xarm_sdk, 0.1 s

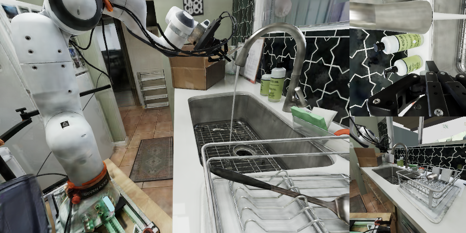R 712 -143 501, 49 -57 -66, -42 50 -75, 0. Camera -52 -550 626, 60 67 -43, 70 -70 -12
arm.set_servo_cartesian([711.6, -143.3, 500.8, -131.0, 0.1, -139.7])
arm.set_gripper_position(0)

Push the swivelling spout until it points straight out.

arm.set_servo_cartesian([744.3, -185.5, 505.9, -130.2, -0.3, -138.5])
